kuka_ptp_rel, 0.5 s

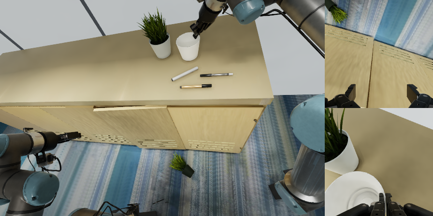R joints 98 -72 57 -102 -73 170, 679 -169 930, 39 35 -85, 41 -89 -17, 5. L joints 72 -126 113 -103 -83 -15, 375 531 846, 46 -1 -89, 1 100 -1, 88. Camera 5 2 1394, 57 12 -82, -18 -95 -26

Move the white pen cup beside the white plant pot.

R: PTP_REL {A1 -0.03, A2 -0.09, A3 0.08, A4 -0.08, A5 0.06, A6 -0.01}
R: GRIP(35.6)
L: PTP_REL {A1 -2.96, A2 -0.75, A3 2.92, A4 -0.66, A5 1.00, A6 -4.14}
